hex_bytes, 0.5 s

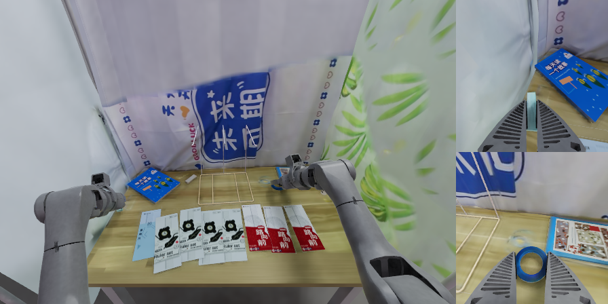R 245 596 666, -15 71 69, 98 0 21, 60. L -457 593 538, -27 71 65, 93 0 38, 18. Base. Camera 650, 0 54 84, 100 0 0

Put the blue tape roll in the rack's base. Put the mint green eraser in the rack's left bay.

82F77B7F781D80B7D988E8098C47EA7E47FE817E64800800800
